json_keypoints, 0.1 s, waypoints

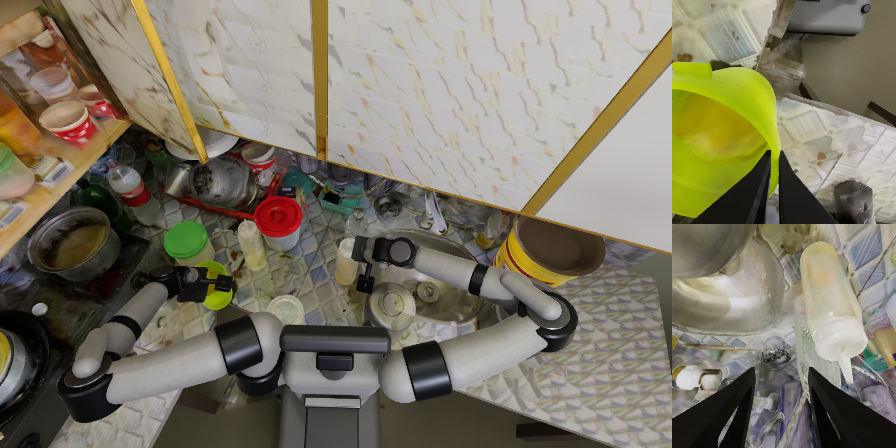R 322 -105 274, 41 -9 -91, 22 98 0, 43. L 226 392 161, -3 -2 -100, -100 -1 3, 6. Camera -149 10 1167, 54 -1 -84, 1 -100 2
{"right": {"points": [272.7, -93.9, 382.8, 315.1, -135.6, 273.9, 328.9, -74.1, 274.0]}, "left": {"points": [229.6, 394.2, 280.7, 212.8, 392.1, 161.2, 238.8, 392.4, 160.4]}}

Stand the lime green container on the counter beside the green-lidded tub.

{"right": {"points": [273.1, -93.5, 383.6, 315.4, -135.7, 274.8, 329.6, -73.4, 274.9]}, "left": {"points": [228.4, 424.2, 280.4, 217.6, 422.7, 160.4, 237.5, 424.3, 160.3]}}
